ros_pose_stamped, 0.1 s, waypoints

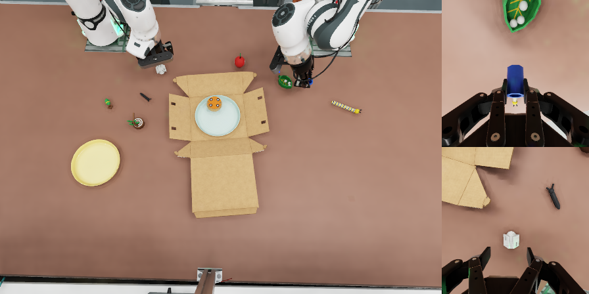R 186 -243 73, -16 -6 -99, 34 -94 1, 71. L 283 363 88, 5 49 -87, -90 40 17, 26. Camera 838 29 927, -32 -1 -95, -2 100 0
right_pose: {position: {x: 0.1856, y: -0.2434, z: 0.0735}, orientation: {x: 0.982, y: 0.171, z: -0.084, w: 0.017}}
right_gripper: {position: 0.0714}
left_pose: {position: {x: 0.2831, y: 0.3634, z: 0.0880}, orientation: {x: -0.512, y: 0.821, z: 0.201, w: 0.154}}
left_gripper: {position: 0.0265}

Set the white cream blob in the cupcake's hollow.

right_pose: {position: {x: 0.1861, y: -0.2442, z: 0.0737}, orientation: {x: 0.982, y: 0.166, z: -0.087, w: 0.018}}
right_gripper: {position: 0.0710}
left_pose: {position: {x: 0.3124, y: 0.3968, z: 0.0750}, orientation: {x: -0.532, y: 0.780, z: 0.193, w: 0.266}}
left_gripper: {position: 0.0136}
